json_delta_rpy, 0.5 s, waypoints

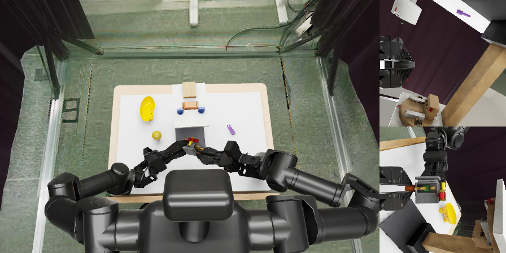R 291 -41 175, 30 77 -55, 87 -47 -17, 11. L 331 12 187, 40 -87 27, 38 43 82, 12. Camera 3 16 1334, 34 -1 -94, -2 -100 1

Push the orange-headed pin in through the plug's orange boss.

{"right": {"position": {"x": 7.8, "y": 4.3, "z": 13.0}, "rotation": {"roll": 0.7, "pitch": -1.4, "yaw": 0.1}, "grip": 0.00}, "left": {"position": {"x": -0.7, "y": 0.3, "z": -0.1}, "rotation": {"roll": 0.2, "pitch": 0.1, "yaw": -0.2}, "grip": 0.00}}
